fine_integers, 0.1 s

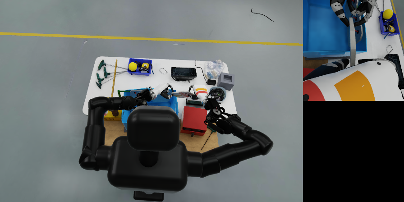R 458 -219 317, 28 66 -69, 94 -4 34, 16, tips -40 131 183, -44 171 202, -47 126 145, -65 132 133, -87 137 128. L 464 -127 291, -5 -92 -39, 99 -10 11, 7, tips 37 115 196, 39 159 207, 41 119 149, 61 124 139, 84 127 136. Camera -169 -10 1284, 50 2 -87, 6 -100 2
45775,-21904,31661,-18044,-19690,-10705,1576,-4022,13104,18313,-4420,17079,20226,-4654,12571,14499,-6498,13166,13280,-8737,13677,12837,46407,-12693,29061,16115,13515,-9577,671,3651,11490,19578,3883,15869,20688,4122,11916,14924,6140,12395,13936,8421,12690,13646

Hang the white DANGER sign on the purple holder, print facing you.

45505,-22705,32232,-18137,-19649,-10723,2724,-4031,13000,18359,-4405,17215,20240,-4653,12571,14498,-6498,13166,13280,-8740,13677,12842,46407,-12693,29061,16115,13515,-9578,0,3651,11488,19579,3883,15869,20688,4122,11916,14924,6140,12395,13936,8421,12690,13647
